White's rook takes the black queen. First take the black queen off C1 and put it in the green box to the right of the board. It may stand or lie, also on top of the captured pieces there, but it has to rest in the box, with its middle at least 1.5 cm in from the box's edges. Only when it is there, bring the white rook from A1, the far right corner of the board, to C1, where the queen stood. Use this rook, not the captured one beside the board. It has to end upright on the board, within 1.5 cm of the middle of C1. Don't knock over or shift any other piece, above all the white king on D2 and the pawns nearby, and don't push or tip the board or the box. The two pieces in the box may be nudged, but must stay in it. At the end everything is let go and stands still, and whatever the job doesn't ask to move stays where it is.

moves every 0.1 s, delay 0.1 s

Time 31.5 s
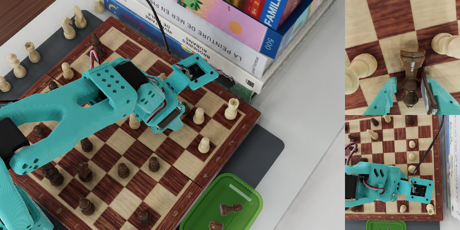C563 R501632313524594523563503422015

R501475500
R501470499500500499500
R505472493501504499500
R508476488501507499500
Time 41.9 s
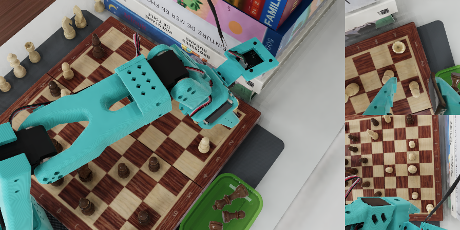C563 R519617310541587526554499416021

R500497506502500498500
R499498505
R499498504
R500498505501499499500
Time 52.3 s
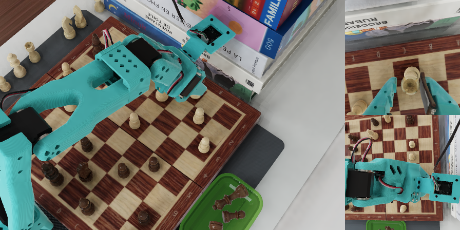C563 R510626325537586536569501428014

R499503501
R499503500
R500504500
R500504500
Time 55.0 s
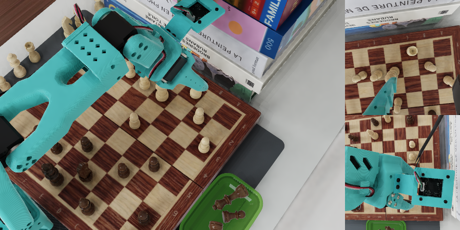C563 R505612322536586536570501429039

hold
hold
hold
hold
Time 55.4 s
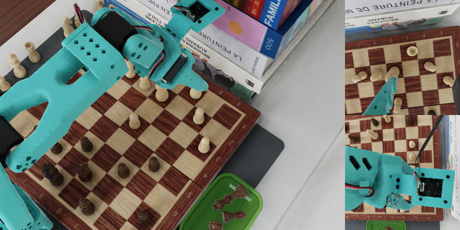C563 R505612322536586537570501429039

hold
hold
hold
hold
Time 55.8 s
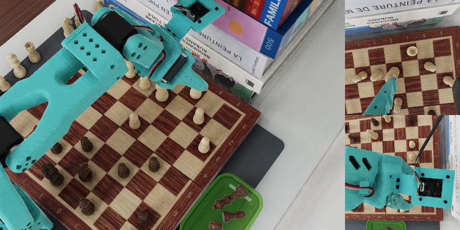C563 R505612322536586537570501429039

hold
hold
hold
hold
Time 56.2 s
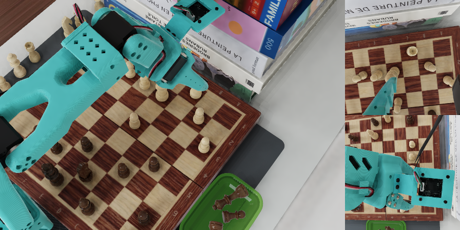C563 R505612322536586537570501429039

done
